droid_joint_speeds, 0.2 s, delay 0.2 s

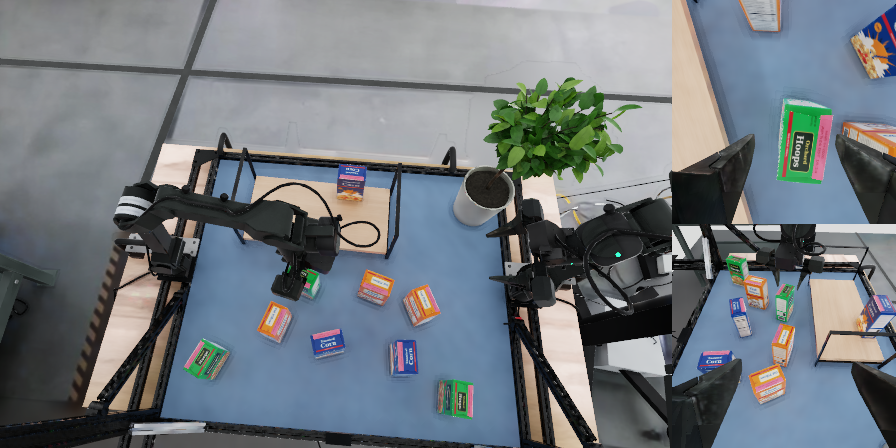R joints 22 43 72 -68 19 14, -22 -264 344, 1 81 -59, 100 -2 0, 80. L joints -1 101 84 -63 4 13, -17 101 152, -6 -19 -98, -97 26 1, 60. Camera -269 26 1016, 39 2 -92, 7 -100 2

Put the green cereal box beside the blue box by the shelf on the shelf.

[0.00, 0.00, 0.00, 0.00, 0.00, 0.00, 0.00, 0.00, -0.01, 0.00, 0.00, 0.00, -0.01, 0.24]
